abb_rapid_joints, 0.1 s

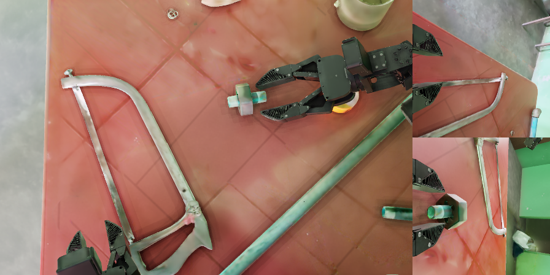R joints -2 -31 5 -73 -10 -12 68, 429 -200 29, 31 86 -40, 94 -34 0, 48. L joints 29 26 -7 -151 46 60 39, 334 164 114, 74 -9 -67, -12 -99 0, 42. Camera 198 42 971, 22 -12 -97, -47 -88 0
T_ROB_R: MoveAbsJ [-1.6,-30.6,4.6,-73.0,-9.6,-12.2,68.0], vmax, fine, tool0;
T_ROB_R: g_MoveTo 47.7;
T_ROB_L: MoveAbsJ [29.1,25.6,-6.9,-151.4,45.7,60.1,39.3], vmax, fine, tool0;
T_ROB_L: g_MoveTo 41.7;

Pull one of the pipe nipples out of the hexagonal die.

T_ROB_R: MoveAbsJ [-1.9,-30.3,5.0,-73.1,-9.4,-11.9,67.7], vmax, fine, tool0;
T_ROB_R: g_MoveTo 3.5;
T_ROB_L: g_MoveTo 41.8;
